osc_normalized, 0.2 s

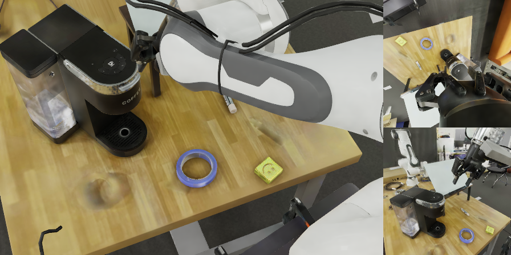R 441 95 433, 34 21 -92, 39 86 34, 66. Camera -106 384 1176, 46 -30 -84, -55 -84 0

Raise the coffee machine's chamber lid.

[0.064, 0.006, -0.066, 0.081, -0.054, -0.211, -0.50]
